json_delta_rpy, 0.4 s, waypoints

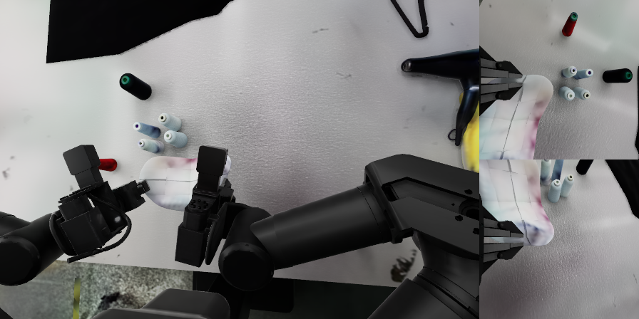R 274 -63 232, 32 5 -95, -17 -98 -11, 9. L 264 142 238, 23 10 -97, 36 -93 -1, 9. Camera 296 -200 792, 7 16 -98, 1 -99 -16

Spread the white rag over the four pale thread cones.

{"right": {"position": {"x": 89.2, "y": 80.7, "z": 24.6}, "rotation": {"roll": -2.1, "pitch": -1.1, "yaw": 6.7}, "grip": 0.00}, "left": {"position": {"x": 59.8, "y": 70.8, "z": 31.3}, "rotation": {"roll": -0.5, "pitch": -1.0, "yaw": 8.2}, "grip": 0.00}}
